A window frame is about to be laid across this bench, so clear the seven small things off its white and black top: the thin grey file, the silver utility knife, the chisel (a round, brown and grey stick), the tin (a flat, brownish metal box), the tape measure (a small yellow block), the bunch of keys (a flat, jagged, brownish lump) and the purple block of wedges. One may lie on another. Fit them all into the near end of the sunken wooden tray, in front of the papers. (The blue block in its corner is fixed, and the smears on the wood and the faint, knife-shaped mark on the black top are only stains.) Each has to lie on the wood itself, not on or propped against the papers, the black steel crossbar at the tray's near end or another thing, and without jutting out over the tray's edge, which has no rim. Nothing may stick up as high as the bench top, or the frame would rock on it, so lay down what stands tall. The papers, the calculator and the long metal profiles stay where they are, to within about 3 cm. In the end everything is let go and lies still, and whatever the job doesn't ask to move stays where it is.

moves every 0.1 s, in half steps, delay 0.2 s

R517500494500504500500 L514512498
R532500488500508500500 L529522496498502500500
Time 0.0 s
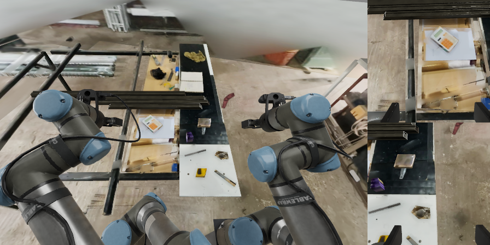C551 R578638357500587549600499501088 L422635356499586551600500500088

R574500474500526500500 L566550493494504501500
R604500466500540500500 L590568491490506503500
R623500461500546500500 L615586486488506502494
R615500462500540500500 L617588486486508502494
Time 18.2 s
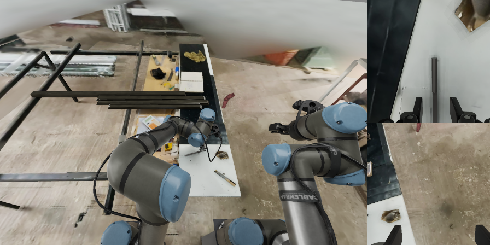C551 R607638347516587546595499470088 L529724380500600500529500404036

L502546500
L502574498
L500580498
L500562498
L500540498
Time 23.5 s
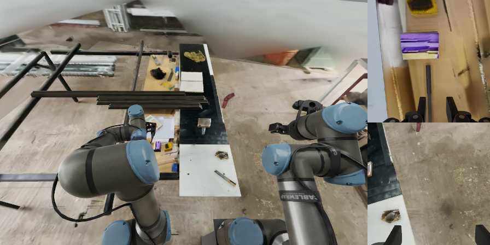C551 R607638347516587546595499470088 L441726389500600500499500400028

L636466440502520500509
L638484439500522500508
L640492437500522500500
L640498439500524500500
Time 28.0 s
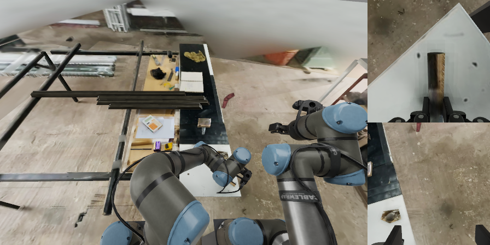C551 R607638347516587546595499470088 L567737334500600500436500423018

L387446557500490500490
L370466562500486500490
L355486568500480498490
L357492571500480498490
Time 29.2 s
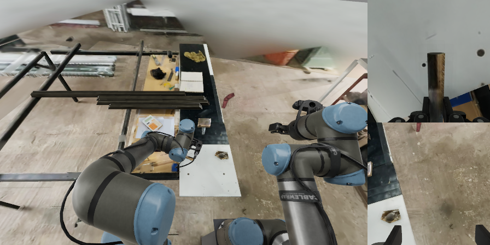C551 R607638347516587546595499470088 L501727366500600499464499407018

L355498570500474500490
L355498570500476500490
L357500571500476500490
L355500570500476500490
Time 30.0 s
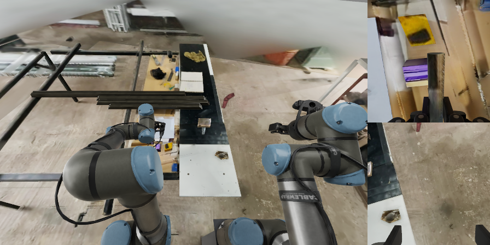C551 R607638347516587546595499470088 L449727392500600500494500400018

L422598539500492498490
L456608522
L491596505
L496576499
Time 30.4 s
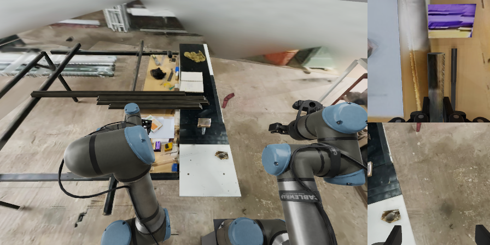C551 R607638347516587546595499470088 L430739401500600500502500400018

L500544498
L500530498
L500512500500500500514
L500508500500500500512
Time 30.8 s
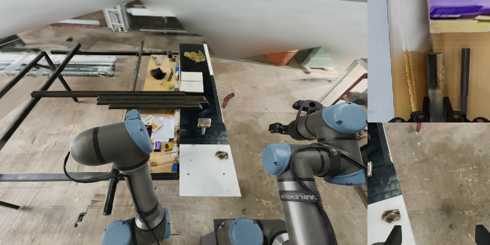C551 R607638347516587546595499470088 L429752402500600500502500400018

L500502500500500500512
L500502498500500500506
hold
hold
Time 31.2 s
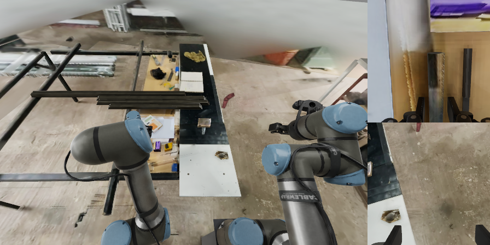C551 R607638347516587546595499470088 L429753402500600500502500400030

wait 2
L500480500
L500460500
L504412503
L505378505
L536360515500500500519
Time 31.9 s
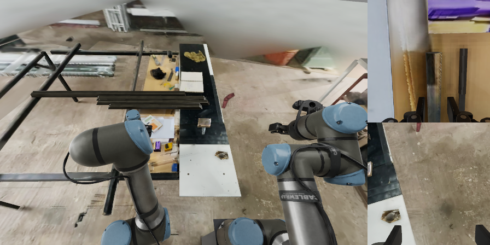C551 R607638347516587546595499470088 L429749401500600500502500400030

L565368525500500500519
L606398537500502500540
L623422544500502500527
L641456548500502500539
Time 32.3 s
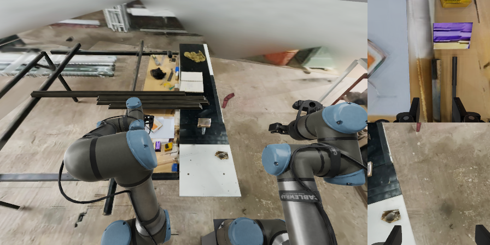C551 R607638347516587546595499470088 L437726404501600500501500400046

L645474549500500500527
L647490549500500500517
L649496549500500500509
L649502549
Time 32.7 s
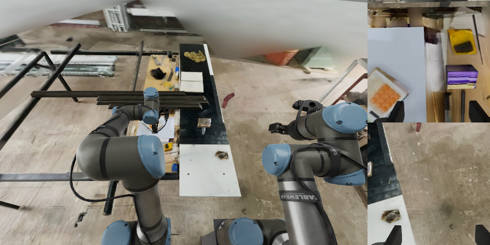C551 R607638347516587546595499470088 L458718411501600500500500400078

L649502549
L649502549
L649500549
L649502549500502502500
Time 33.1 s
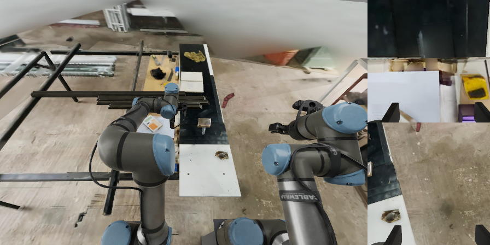C551 R607638347516587546595499470088 L488717422501600500500500400088

L649504549
L649506549
L649510547
L637518546
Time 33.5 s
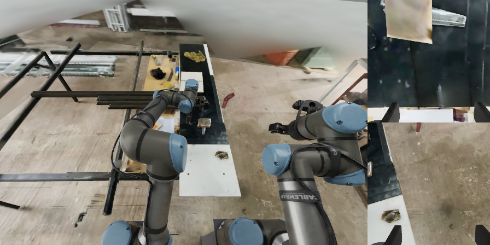C551 R607638347516587546595499470088 L515717431500600500499500400088

L625526542
L583534528
L550534515
L516524502
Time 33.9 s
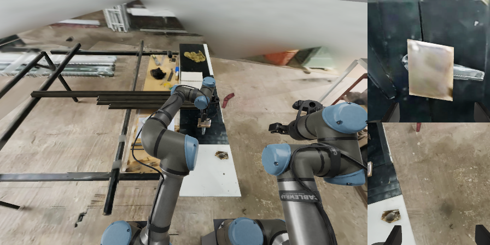C551 R607638347516587546595499470088 L539720439500600500499500400088

L510510501
hold
hold
hold
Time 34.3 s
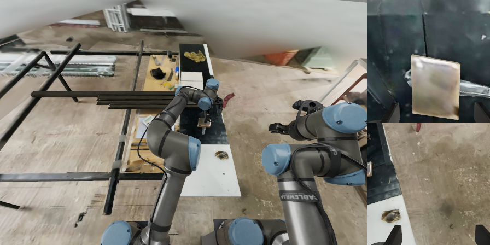C551 R607638347516587546595499470088 L543723440500600500499500400088

L502514500
L502528498
L502554498500502500500
L503570496
L502568498
L500556498
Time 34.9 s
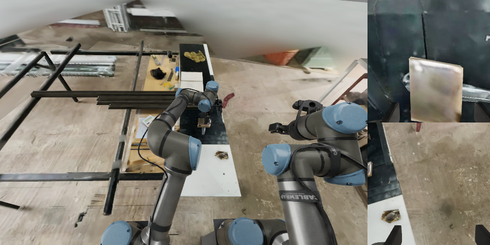C551 R607638347516587546595499470088 L543729440500600500499500400088

L500536498
L500526498
L500512498
L500508498
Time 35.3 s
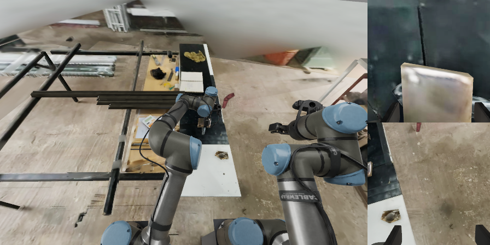C551 R607638347516587546595499470088 L543738440500600500499500400088

L500502498500500500460
L500500500500500500460
L500500500500500500460
L500494500500500500460
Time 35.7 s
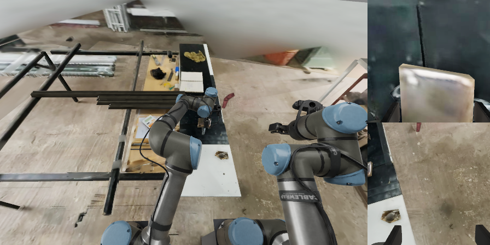C551 R607638347516587546595499470088 L543739440500600500499500400087

L500496502500500500460
L500496500500500500460
L500496502
hold
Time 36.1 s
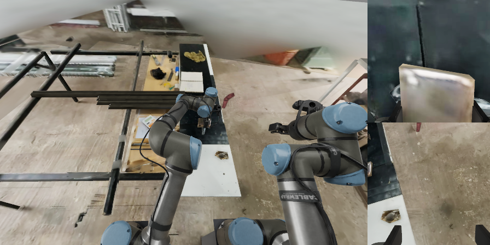C551 R607638347516587546595499470088 L543738440500600500499500400076

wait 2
L500482500
L498466500
L471446474
L445438450
L409448418
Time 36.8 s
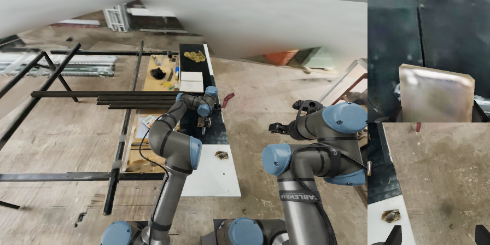C551 R607638347516587546595499470088 L543735439500600500499500400076

L394466406
L382486394
L382490394500498498490
L384496395
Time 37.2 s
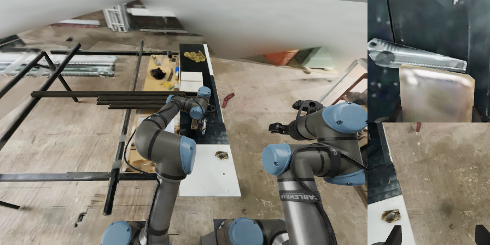C551 R607638347516587546595499470088 L527728425500600500499500400076

L384496395
L383496397
L381496396500498500490
L384498395
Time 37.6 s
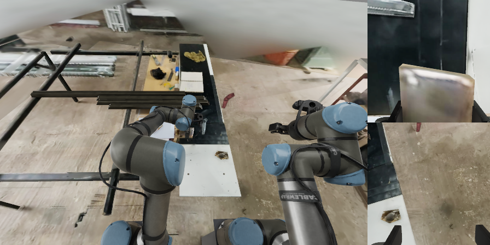C551 R607638347516587546595499470088 L506727406500600500500500400076

L384498395
L384506395
L385514397500498500490
L400552407
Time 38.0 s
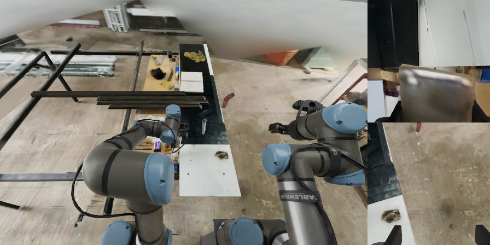C551 R607638347516587546595499470088 L485727387500600499500499400076

L412582421
L446608450
L473608474
L497590493
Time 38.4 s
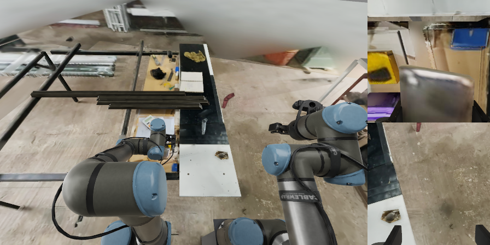C551 R607638347516587546595499470088 L467737371500600500501500400076

L499572496
L500542498
L500526498
L500510500500500500514
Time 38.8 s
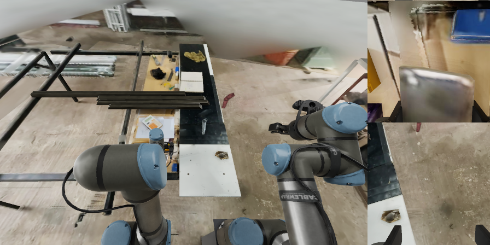C551 R607638347516587546595499470088 L465752369500600500501500400076

L500506498500500500511
L500502498500500500511
L500502498500500500508
hold
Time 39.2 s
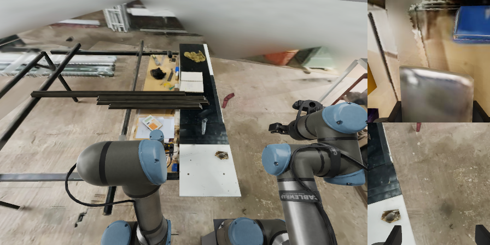C551 R607638347516587546595499470088 L465754369500600500501500400078

hold
hold
hold
L500482498
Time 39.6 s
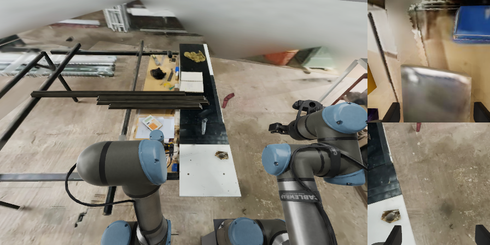C551 R607638347516587546595499470088 L465754369500600500501500400087

L500462500
L502410502
L503376507
L527356526502488500492
L546364545502478500492
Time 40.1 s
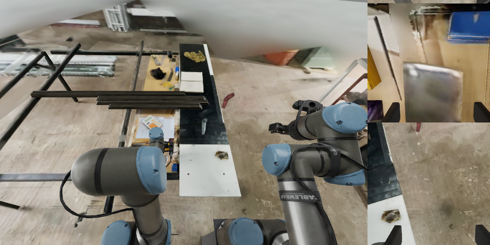C551 R607638347516587546595499470088 L465745369500600499501499400087

L579394572502462500482
L593416584500454500489
L610452596500444500481
L611466601500440500490
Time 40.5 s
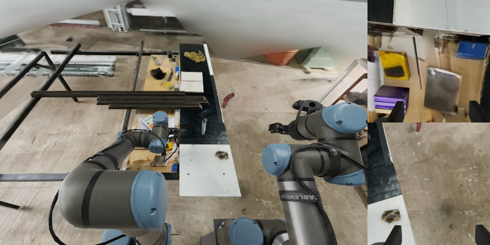C551 R607638347516587546595499470088 L475723377500600500517500401074

L615488603500436500491
L617492603500432500500
L619500604500430500500
L619500602500430500500
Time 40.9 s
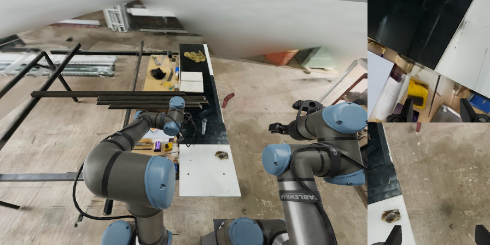C551 R607638347516587546595499470088 L495717395500600500552500415059

L617502601500434500500
L617500601500436500500
L619504604500440500500
L617506603500444500500
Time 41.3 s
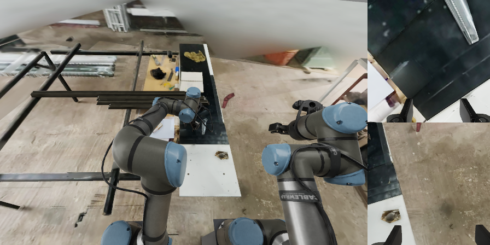C551 R607638347516587546595499470088 L516717414500600500583500445059

L608518594500454500500
L599524587500462500500
L569532556500478500500
L542532534500490500500
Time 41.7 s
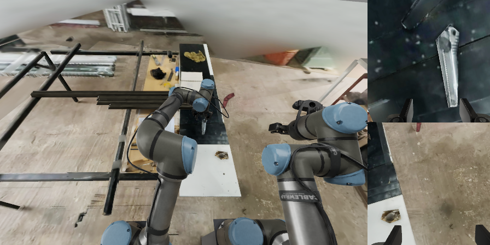C551 R607638347516587546595499470088 L536719432500600500597500475059

L513520508
L507508507
hold
hold
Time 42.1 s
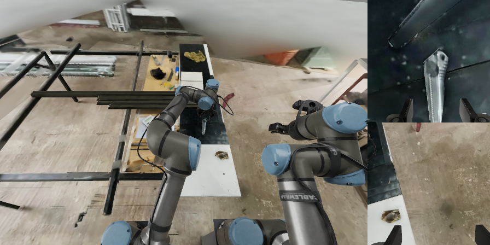C551 R607638347516587546595499470088 L543724438499600500598500482059

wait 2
L502512500
L500526500
L500552498
L500570498
L500568498
L500554500
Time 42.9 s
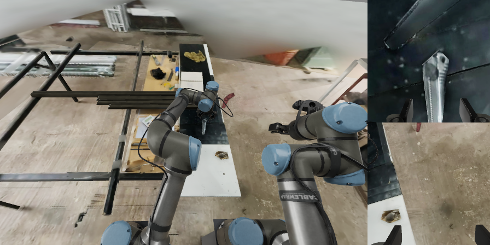C551 R607638347516587546595499470088 L543729438500600500598500482059

L500534500
L500524500
L500512498500500500484
L500506498500500500484
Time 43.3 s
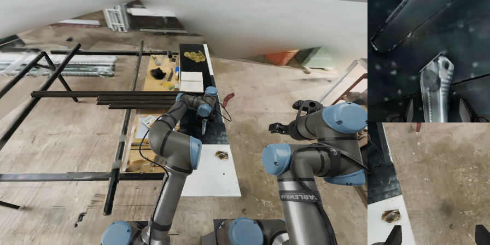C551 R607638347516587546595499470088 L543738438500600500598500482059

L500502498500500500460
L500500500500500500460
L500500500500500500460
L500500500500500500466
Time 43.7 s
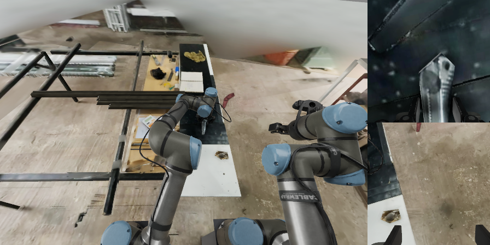C551 R607638347516587546595499470088 L543739438500600500598500482039

L500500500500500500466
L500500500500500500466
L500484500
L498470500
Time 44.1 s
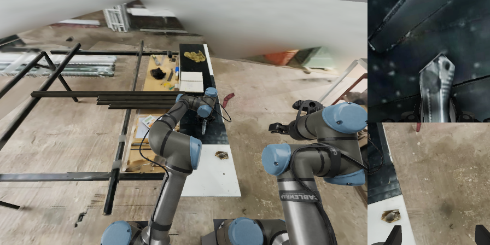C551 R607638347516587546595499470088 L543739438500600500598500482034

L472446486500506498490
L443432474500510498490
L402440454500522498490
L381458445502530500490
L366480434502542500490
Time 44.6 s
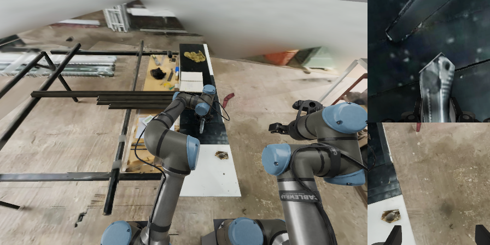C551 R607638347516587546595499470088 L537731434500600499597500477034

L366486434502544500490
L366494433500550500490
L364494432500552500490
L364496434500556500490
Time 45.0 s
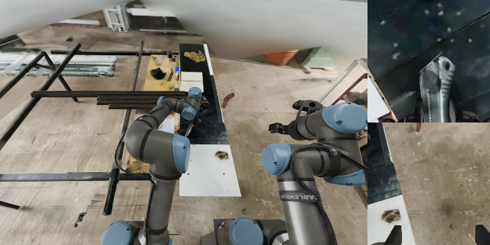C551 R607638347516587546595499470088 L514728423500600500589500454034

L364496434500556500490
L364496434500558500490
L364494434502558500490
L364496434502558500490
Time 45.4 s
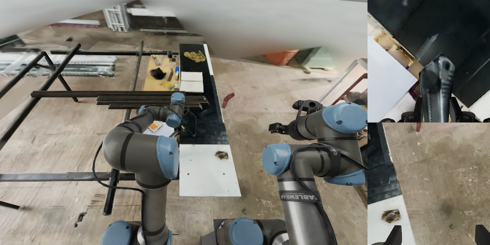C551 R607638347516587546595499470088 L493727412500600499571499430034

L366496434502556500490
L364498432500552500490
L366496434500550500490
L366506433500546500490
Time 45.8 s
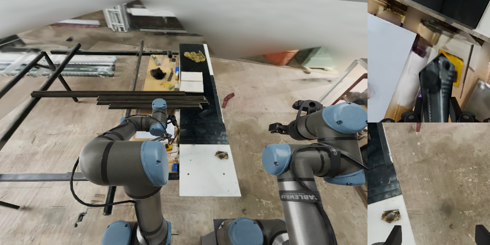C551 R607638347516587546595499470088 L465727398500600500538500407034

L368516435500542500490
L383552441500534500490
L402578452502526500490
L443598472502514498490
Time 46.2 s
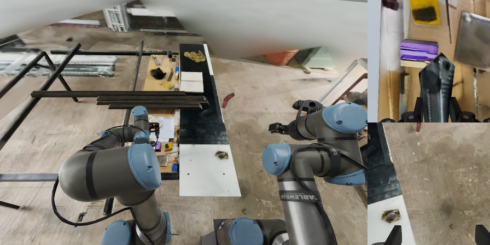C551 R607638347516587546595499470088 L441730386500600499510499401034

L472600486
L496582497
L498566498
L500536500
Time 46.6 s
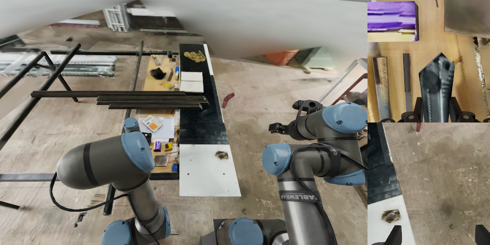C551 R607638347516587546595499470088 L431746381500600500502500400034

L500524500
L500508500500500500514
L500504498498500500511
L500500498500500500511
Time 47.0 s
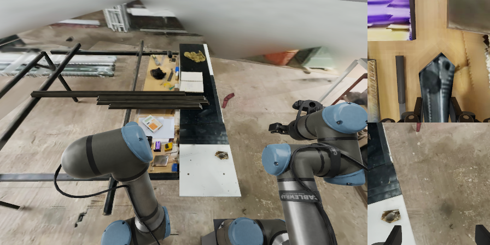C551 R607638347516587546595499470088 L431753381500600500502500400034

L500500500500500500507
hold
hold
hold
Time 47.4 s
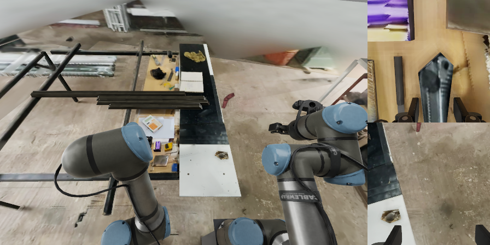C551 R607638347516587546595499470088 L431753381500600500502500400045

hold
L500480500
L500460500
L504412501
L508378501
L540362500500502500513
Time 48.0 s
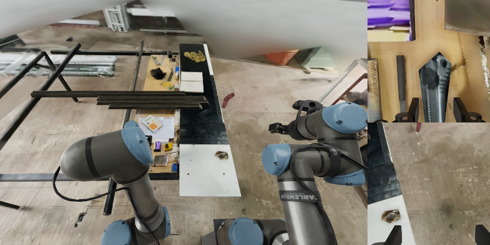C551 R607638347516587546595499470088 L431750381501600500502500400045

L571370496500502500513
L612402494500504502527
L630424492502504502516
L649458491500504500526
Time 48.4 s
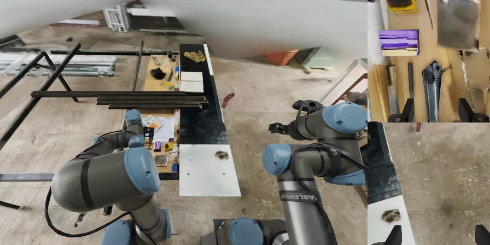C551 R607638347516587546595499470088 L438729381501600499501499400056

L653470491500504500513
L655488490500506500511
L655496490500506500500
L655500490500506500500
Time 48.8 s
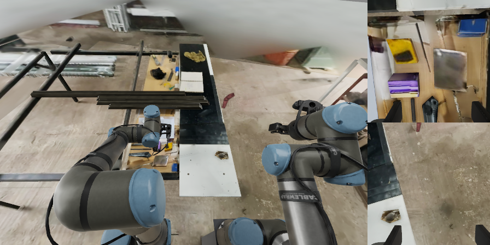C551 R607638347516587546595499470088 L466718379500600500498500400083

L655500490500506500500
L657500490500506500500
L655502488500506500500
L655500490
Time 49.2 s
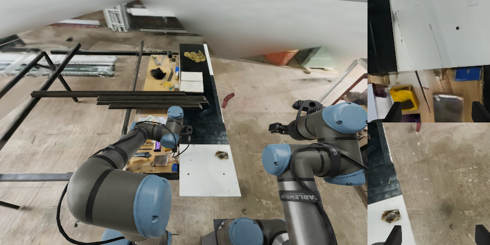C551 R607638347516587546595499470088 L491718378500600500495500400084

L655502488500506500500
L655500490
L655502490500506500500
L655504490500504500500
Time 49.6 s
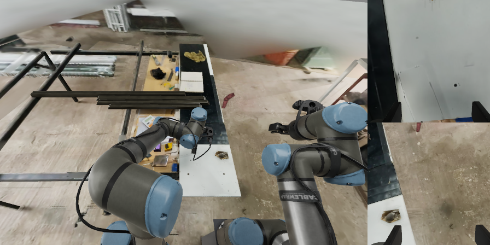C551 R607638347516587546595499470088 L522718375500600500491500400084

L655508490500506500500
L645518488
L633524491
L588532492
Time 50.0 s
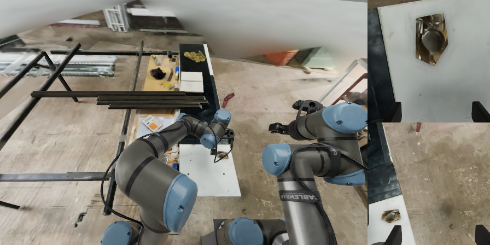C551 R607638347516587546595499470088 L550718374500600500488500401084

L553532497
L516522498
L508510501
hold
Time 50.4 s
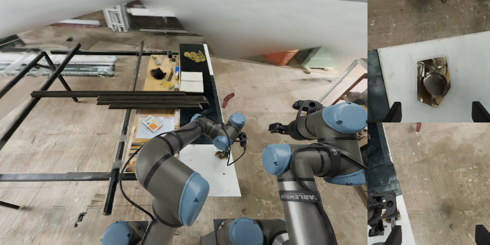C551 R607638347516587546595499470088 L565723373500600500487500401084

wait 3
L502514498500502500500
L504528499
L505554497500504500500
L505568497
